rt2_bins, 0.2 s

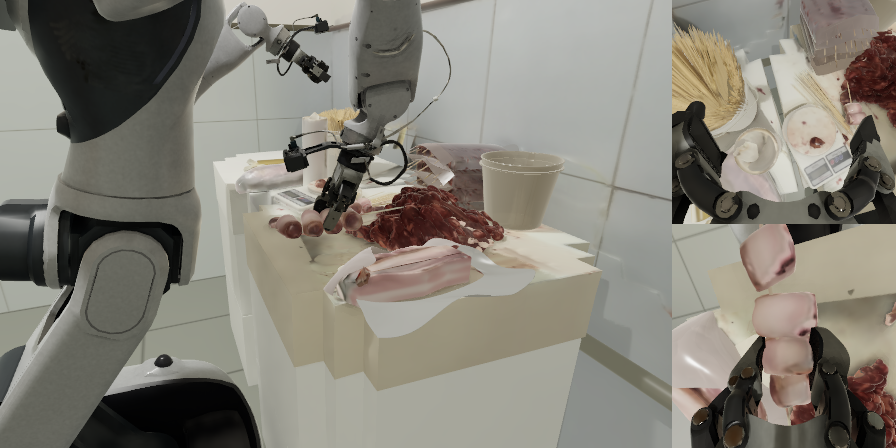R 272 -136 89, -38 11 -92, 23 97 3, 39. L 461 350 330, 78 -20 -59, -27 -96 -2, 121. Camera 14 -831 355, 35 87 -34, 93 -37 0

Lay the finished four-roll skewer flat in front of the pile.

0 117 135 114 126 131 143 183 128 128 128 128 128 128 0
